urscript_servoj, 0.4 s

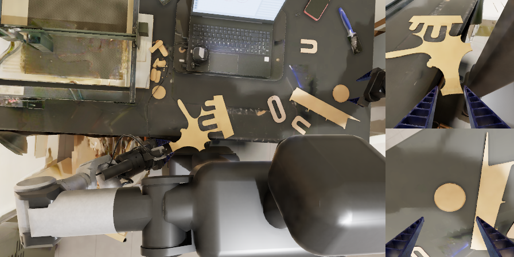R joints -30 -78 32 -59 -92 72 9, 322 -557 83, 0 0 -100, -90 45 0, 91. L joints 7 86 -68 -111 20 -27 94, 90 207 34, 26 -77 -58, -95 -32 0, 46. Camera 159 202 992, 1 -9 -100, 0 -100 9
servoj([-0.5322, -1.3662, 0.5578, -1.0232, -1.5972, 1.2601, 0.1590]) # right
rq_move(31) # right
servoj([0.1137, 1.4926, -1.1886, -1.9406, 0.3557, -0.4775, 1.6432]) # left
rq_move(141) # left

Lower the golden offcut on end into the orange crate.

rq_move(29) # right
servoj([0.0907, 1.4279, -1.2119, -1.8666, 0.3301, -0.4838, 1.6323]) # left
rq_move(111) # left
